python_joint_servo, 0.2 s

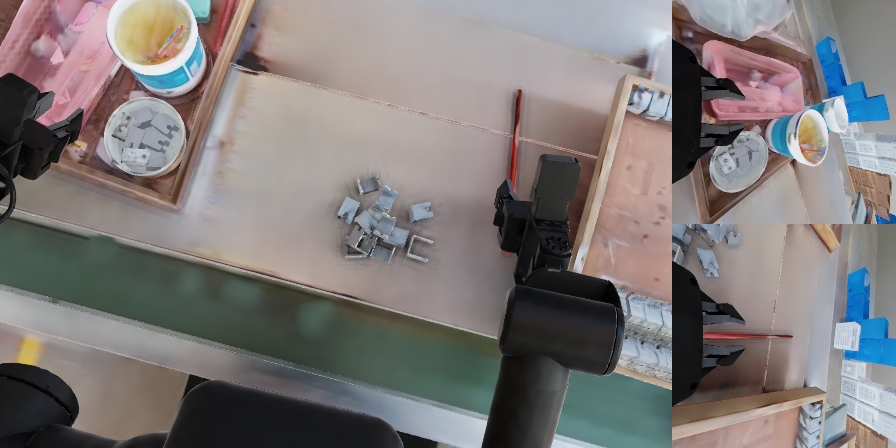R joints 2 -5 3 -125 3 77 10, 447 -212 80, 64 11 -76, 17 -99 0, 33. L joints 29 35 28 -126 18 51 -22, 376 442 120, 72 -5 -69, -23 -96 -16, 38. Camera 169 -15 1111, 16 4 -99, 27 -96 0
right.servo_j([0.034, -0.096, 0.058, -2.179, 0.044, 1.347, 0.180])
right.gripper.move(0.033)
left.servo_j([0.506, 0.612, 0.482, -2.200, 0.314, 0.892, -0.382])
left.gripper.move(0.038)

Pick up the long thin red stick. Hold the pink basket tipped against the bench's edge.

right.servo_j([0.013, -0.074, 0.069, -2.121, 0.054, 1.317, 0.158])
right.gripper.move(0.032)
left.servo_j([0.484, 0.620, 0.465, -2.181, 0.309, 0.898, -0.372])
left.gripper.move(0.037)
